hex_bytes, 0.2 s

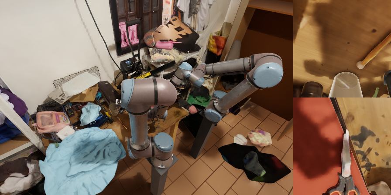R 124 835 865, -49 86 -16, 31 0 -95, 50. L -213 927 841, -58 74 33, -45 5 -89, 43. Camera 1018, 0 69 73, 100 0 0

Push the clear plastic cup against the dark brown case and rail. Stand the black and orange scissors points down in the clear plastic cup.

8008008008008008006F27F67FD8678257F57E9E81
